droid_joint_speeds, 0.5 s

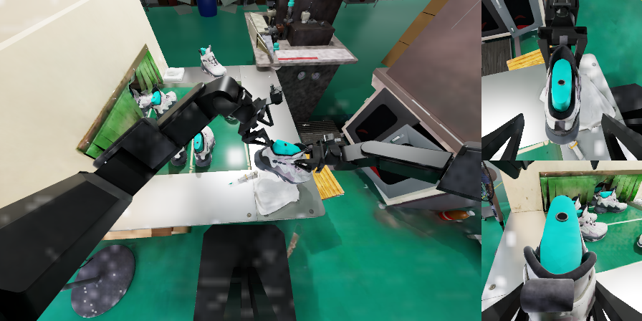R joints -50 57 89 -87 -41 35 -29, 477 -166 200, 18 96 -20, 98 -18 0, 53. L joints 47 -16 -50 89 67 -47 -69, 496 -62 299, -13 -73 -67, -98 18 0, 79. Torso joints 13. Base. Camera 219 25 616, 49 0 -87, 0 -100 0

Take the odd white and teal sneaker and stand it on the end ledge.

[0.00, 0.00, 0.00, 0.00, 0.00, 0.00, 0.00, 0.77, -0.06, 0.15, -0.04, -0.13, -0.24, -0.05, 0.14, 0.20, 0.000, 0.000, 0.001, 0.000]
